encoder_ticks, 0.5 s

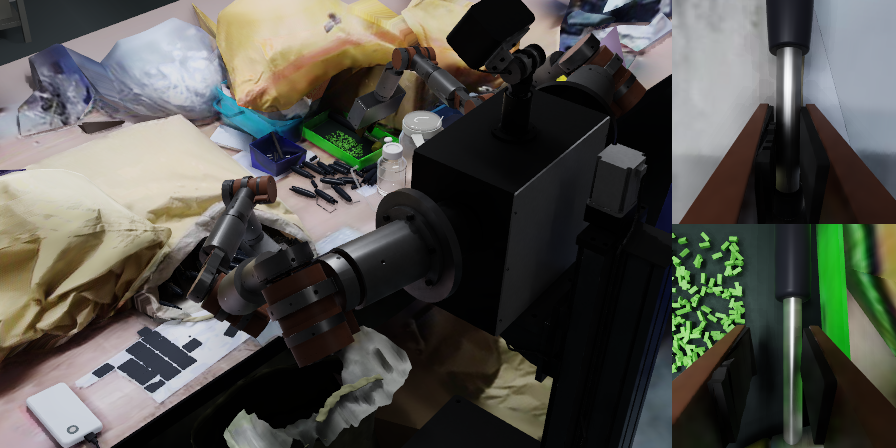R joints -52 65 121 -43 9 65 -21, 843 -606 37, 42 -6 -90, -15 -99 0, 24. L joints -133 -99 146 -55 -45 73 45, 604 -1 28, -8 -33 -94, -97 23 1, 11. Torso joints 465. Base. Head 0 57. Camera -541 1154 1385, 52 -61 -60, -76 -64 0
1453,2782,3425,1557,2150,2783,1814,24,534,924,3704,1423,1536,2875,2554,11,465,0,0,2048,2048,2699

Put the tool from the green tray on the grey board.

1472,2776,3424,1622,2145,2738,1806,21,534,924,3704,1423,1536,2875,2554,0,465,0,0,2048,2048,2699
